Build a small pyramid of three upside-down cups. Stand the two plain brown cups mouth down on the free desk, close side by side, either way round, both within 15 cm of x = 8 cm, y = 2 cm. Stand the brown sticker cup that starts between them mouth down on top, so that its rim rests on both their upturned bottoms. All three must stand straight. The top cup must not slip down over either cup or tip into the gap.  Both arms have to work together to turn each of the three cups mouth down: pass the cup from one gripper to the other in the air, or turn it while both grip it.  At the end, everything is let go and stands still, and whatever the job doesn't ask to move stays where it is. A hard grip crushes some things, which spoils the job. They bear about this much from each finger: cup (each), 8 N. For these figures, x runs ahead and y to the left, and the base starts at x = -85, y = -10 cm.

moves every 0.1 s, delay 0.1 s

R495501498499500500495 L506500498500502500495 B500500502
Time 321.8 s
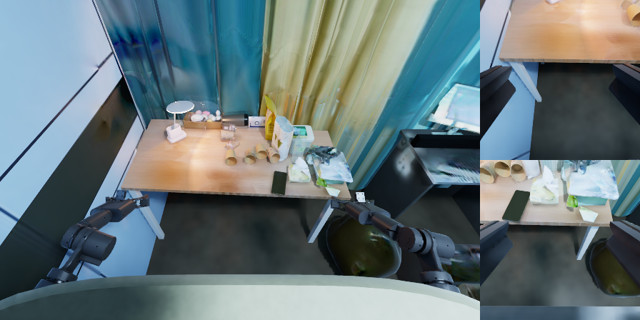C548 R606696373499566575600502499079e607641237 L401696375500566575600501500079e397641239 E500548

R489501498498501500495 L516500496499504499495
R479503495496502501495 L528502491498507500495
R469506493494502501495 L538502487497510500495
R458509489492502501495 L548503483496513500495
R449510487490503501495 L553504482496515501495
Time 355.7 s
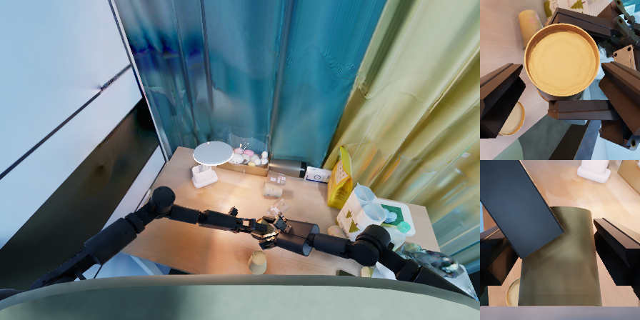C548 R516687342435559547559500581058e629629258 L520688339590543501542414471065e409628279 E500548

L502500500500500500495
L500500500500500500495
L500500500500500500495
L500500500500500500495
hold
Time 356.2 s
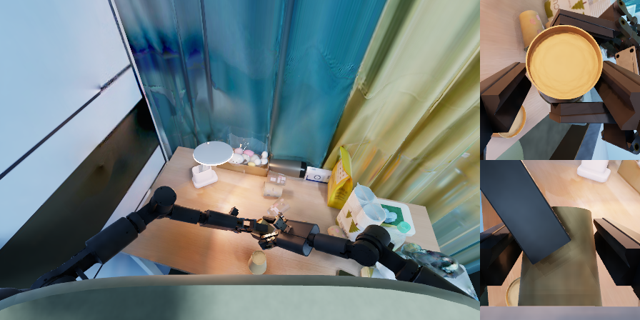C548 R516687342435560547559500581058e629629258 L520687339590543501541414471056e409628279 E500548

hold
hold
R500500500500500500518
R500500500500500500518
R500500500500500500515
R500501500500500500505
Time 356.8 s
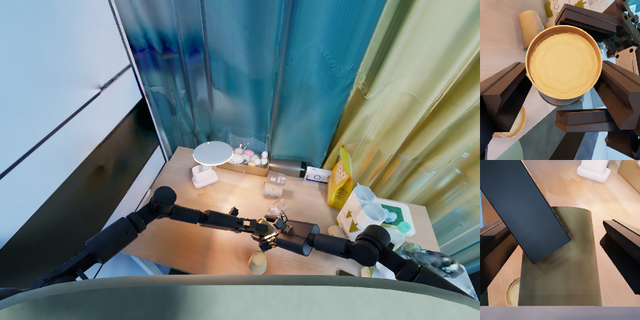C548 R516687342435560547559500581073e629628258 L520687339590543501541414471055e409628279 E500548

R500501500
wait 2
R503497498
R506494495
R514491492500501499500 L498501499502501501500
R520489489499502499500 L496502498503502502500
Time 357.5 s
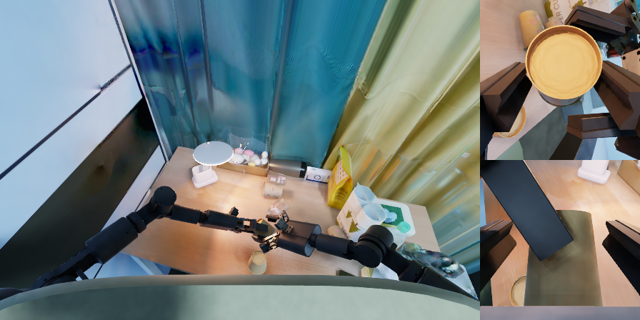C548 R518685341435559547559500581075e630628257 L520687339590543501541414470055e409628279 E500548

R525495492497507498500 L491504496507506505500e486498506
R528500496495511498500 L487505494511508508500e481498507
R527509502493515497495 L482506493514510511500
R527517508491519497495 L480508491516512512500
R525520509490521496495 L479508491517512512500
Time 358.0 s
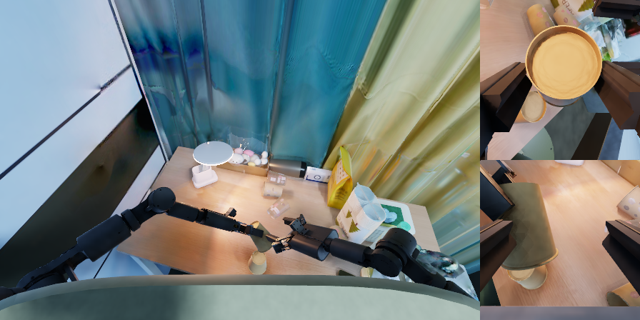C548 R532685339447566554574505567073e630630248 L514689336584555498546427450055e402627281 E500548

R525520510490521496500 L479508491517512512500
R525519510490521497500e467511496 L478509491517513513500
R526520510490521497500 L479508492516512513500
R525520511490520496500 L479510492516512512500
R525520510489521496500 L480511492517512512500
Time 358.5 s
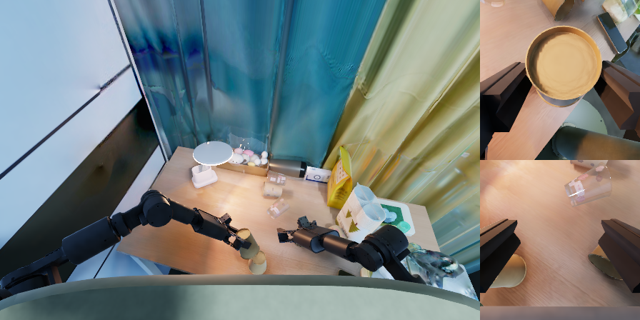C548 R546695345474579555595509531069e613636244 L504692331569573501545458421055e395627281 E500548

R525519510490521497500 L485521493516512512500e506510485
R525518510490521497500 L490531495516512512500e516514480
R525519511490521497500 L498536495513509510500
R524518511490521497500 L501539498511508508500
R521516509491518497500 L502529499508506505500e519509483
